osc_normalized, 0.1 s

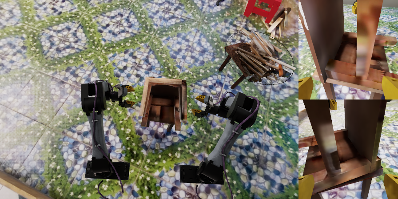R 395 -240 371, 35 92 -18, 93 -36 -2, 77. L 427 144 375, 11 -98 -17, -99 -11 0, 76. Camera -9 40 1336, 40 0 -92, 4 -100 2

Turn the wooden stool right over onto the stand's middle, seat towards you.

[-0.005, 0.005, -0.008, 0.007, 0.004, -0.002, -0.63, -0.002, -0.007, -0.010, -0.010, -0.003, 0.001, -0.62]
